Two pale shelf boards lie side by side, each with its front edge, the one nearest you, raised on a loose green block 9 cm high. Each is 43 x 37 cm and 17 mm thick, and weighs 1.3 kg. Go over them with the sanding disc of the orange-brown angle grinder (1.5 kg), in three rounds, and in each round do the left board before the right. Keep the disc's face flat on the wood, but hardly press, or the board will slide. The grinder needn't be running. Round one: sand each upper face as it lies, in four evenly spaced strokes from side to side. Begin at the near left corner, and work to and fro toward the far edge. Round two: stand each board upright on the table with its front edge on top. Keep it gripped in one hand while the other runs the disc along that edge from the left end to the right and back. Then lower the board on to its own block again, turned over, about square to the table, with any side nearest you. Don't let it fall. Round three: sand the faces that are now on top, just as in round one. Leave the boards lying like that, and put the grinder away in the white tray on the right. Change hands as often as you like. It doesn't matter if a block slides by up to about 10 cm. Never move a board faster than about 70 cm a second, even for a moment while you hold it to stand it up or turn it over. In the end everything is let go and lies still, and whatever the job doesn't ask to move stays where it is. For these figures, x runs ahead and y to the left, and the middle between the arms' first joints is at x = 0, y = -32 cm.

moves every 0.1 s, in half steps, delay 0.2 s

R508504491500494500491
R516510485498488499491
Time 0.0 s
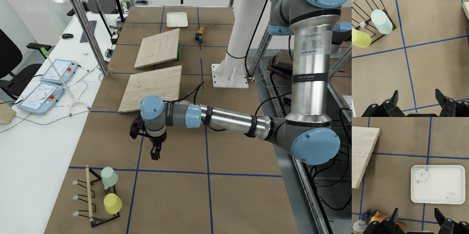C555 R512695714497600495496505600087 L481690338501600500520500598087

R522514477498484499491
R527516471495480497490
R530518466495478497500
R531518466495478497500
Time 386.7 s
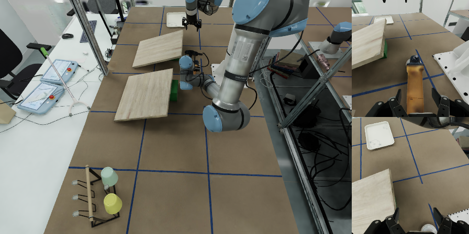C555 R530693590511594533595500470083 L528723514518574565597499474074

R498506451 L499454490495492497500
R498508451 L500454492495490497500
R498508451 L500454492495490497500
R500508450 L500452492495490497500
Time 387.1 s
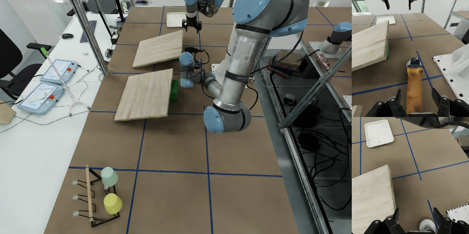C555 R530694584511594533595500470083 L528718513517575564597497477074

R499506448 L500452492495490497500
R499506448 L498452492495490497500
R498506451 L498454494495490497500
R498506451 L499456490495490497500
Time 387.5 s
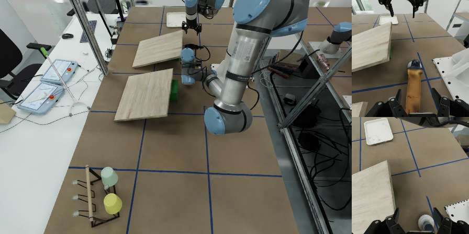C555 R530694579511594533595500470083 L527712512515576563598496482074

R498506451 L498456488495490497500
R498506451 L497456484495488497500
R499506448 L497456482495488497500
R499508448 L496456480495488497500
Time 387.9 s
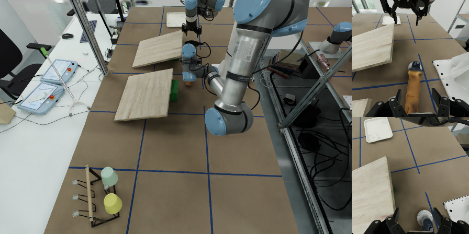C555 R529695573511594533595500470083 L527707511513577562599494486074

R499508448 L498458480495488497500
R499508448 L498458480494488495500
R498506451 L498458480494488495500
R498506451 L497464476494488495500
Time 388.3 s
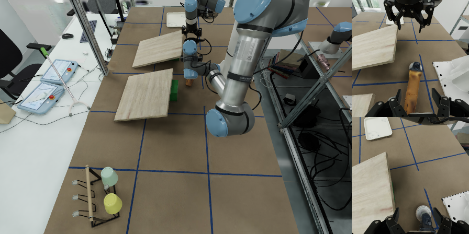C555 R529696567511594533595500470083 L527701509511578562599493491074

R498506451 L495470470494488495500
R500506450 L495474464493488496500
R499506448 L494478460493488498500
R499506448 L495480456493488498500
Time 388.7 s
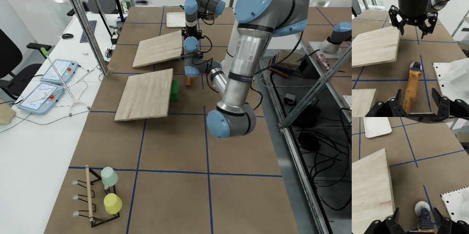C555 R529697561511594533595500470083 L527697506510579560600491496074

R499506448 L493480456493486498500
R499506448 L493480456494486495500
R498506451 L493482456494486495500
R498506451 L493484456494488495500
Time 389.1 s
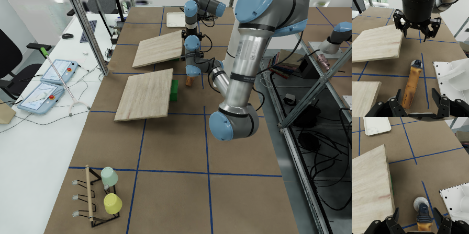C555 R529697555511594533595500470083 L526695501507581559599490501074

R498506451 L494488454494488495500
R498506451 L494490454494488495500
R499508448 L494490452495488497500
R499508448 L494492452495488497500
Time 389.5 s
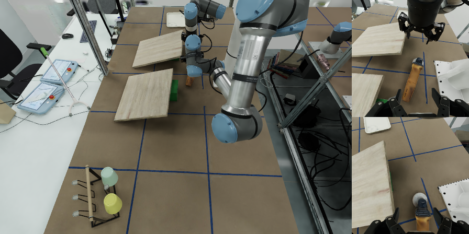C555 R528698549511594533595500470083 L525693496506582557599488507074

R499508448 L494492452495488497500
R499506448 L494492452493488498500
R500506450 L494492452493488496500
R500506450 L494492452493488496500
